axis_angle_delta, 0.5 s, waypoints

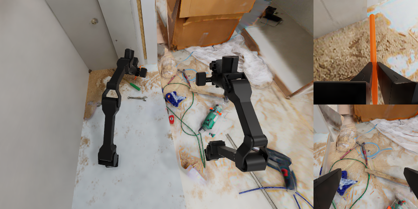R 353 -272 369, 76 2 -65, 3 -100 0, 86. L 592 141 139, 46 -18 -87, -34 -94 1, 4. Camera -97 18 951, 46 -1 -89, -6 -100 -2

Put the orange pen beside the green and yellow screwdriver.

right gripper: 8.6
left position: -0.5 1.7 1.8; rotation: 0.00 -0.01 1.00 0.9; gripper: 0.0
